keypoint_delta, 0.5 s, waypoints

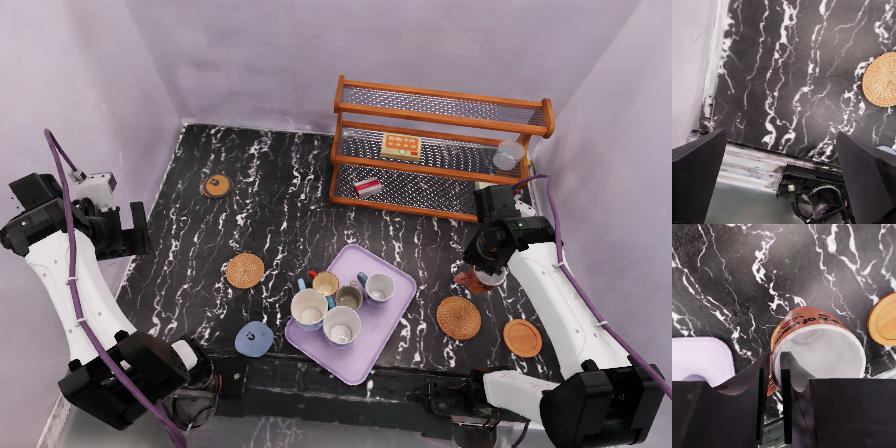R 321 730 331, 28 89 37, 81 -1 -59, 6. L -421 671 329, -9 86 50, 98 -1 18, 89. Camera 893, 1 86 50, 100 -1 0

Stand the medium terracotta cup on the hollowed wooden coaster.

R589520421505500495496500502 L500500500505500501496500500
